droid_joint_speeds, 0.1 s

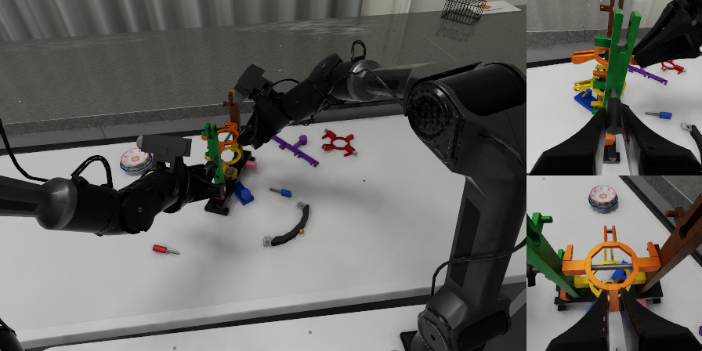R joints 17 106 -74 55 43 -83, 396 -30 142, 28 64 -71, 92 -40 -1, 7. L joints -48 86 -33 -33 -32 12, 319 48 131, 82 -42 -39, -41 -91 12, 14. Camera -172 -31 582, 72 -4 -70, -9 -99 -4

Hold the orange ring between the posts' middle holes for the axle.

[0.00, 0.00, 0.00, 0.00, 0.00, 0.00, 1.00, 0.00, 0.00, 0.00, 0.00, 0.00, 0.00, 1.00]
